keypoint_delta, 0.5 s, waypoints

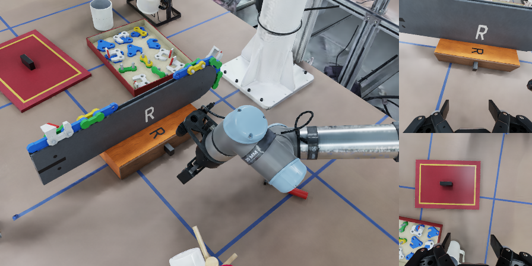R -515 684 1261, -1 100 1, -73 -2 69, 88. L 38 816 600, -30 90 31, 64 -5 76, 88. Camera 904, 5 75 66, 100 -7 0

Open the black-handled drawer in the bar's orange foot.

L463516563506496505482486528
